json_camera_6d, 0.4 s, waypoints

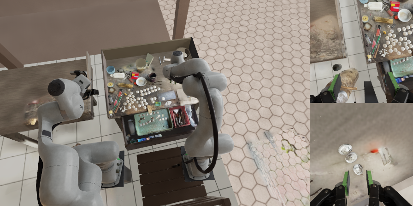R 163 -187 1472, 1 48 88, 94 31 -18, 36. L -397 -55 997, -3 1 100, 100 -7 3, 88. Camera 1238, 0 -47 -88
{"right": {"position": [0.163, -0.187, 1.472], "rotation": [0.353, -0.823, 0.445, 0.936, 0.305, -0.177], "gripper": 0.036}, "left": {"position": [-0.397, -0.055, 0.997], "rotation": [-0.066, -0.998, 0.009, 0.997, -0.066, 0.029], "gripper": 0.088}}

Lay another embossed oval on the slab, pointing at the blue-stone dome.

{"right": {"position": [0.163, -0.184, 1.481], "rotation": [0.347, -0.832, 0.434, 0.938, 0.304, -0.167], "gripper": 0.036}, "left": {"position": [-0.397, -0.055, 0.997], "rotation": [-0.066, -0.998, 0.009, 0.997, -0.066, 0.029], "gripper": 0.088}}
